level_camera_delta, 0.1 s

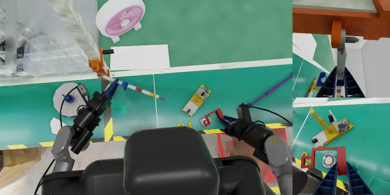R 336 1087 91, -47 75 46, 86 30 41, 19. L -117 965 227, 57 1 82, -7 -100 6, 14. Camera 1147, 0 99 17, 100 0 0

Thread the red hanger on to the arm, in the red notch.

R430507496495517536481 L500500500500500500486
